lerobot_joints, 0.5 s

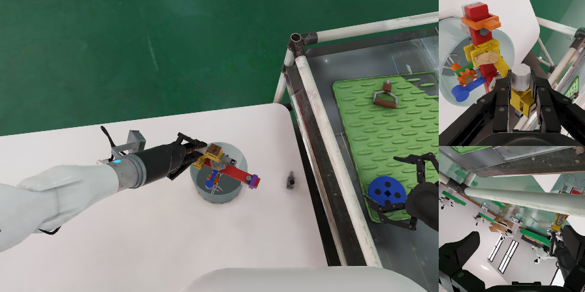R joints 125 -15 -157 66 -149 53 -73, 480 -335 324, 67 54 -50, -74 49 -46, 96. L joints -112 60 135 -76 133 -2 114, 583 49 216, 51 -52 -69, 65 -30 70, 22. Camera 235 -3 1037, 40 1 -92, 2 -100 0
{"right_j1.pos": 124.7, "right_j2.pos": -14.9, "right_j3.pos": -157.2, "right_j4.pos": 65.8, "right_j5.pos": -149.0, "right_j6.pos": 52.7, "right_j7.pos": -73.1, "right_grip.pos": 99, "left_j1.pos": -111.9, "left_j2.pos": 59.8, "left_j3.pos": 134.7, "left_j4.pos": -76.4, "left_j5.pos": 132.9, "left_j6.pos": -2.4, "left_j7.pos": 114.0, "left_grip.pos": 22}

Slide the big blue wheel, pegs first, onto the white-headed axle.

{"right_j1.pos": 122.5, "right_j2.pos": -15.8, "right_j3.pos": -159.6, "right_j4.pos": 59.4, "right_j5.pos": -151.3, "right_j6.pos": 52.0, "right_j7.pos": -51.1, "right_grip.pos": 100, "left_j1.pos": -111.9, "left_j2.pos": 59.8, "left_j3.pos": 134.7, "left_j4.pos": -76.4, "left_j5.pos": 132.9, "left_j6.pos": -2.4, "left_j7.pos": 114.0, "left_grip.pos": 0}
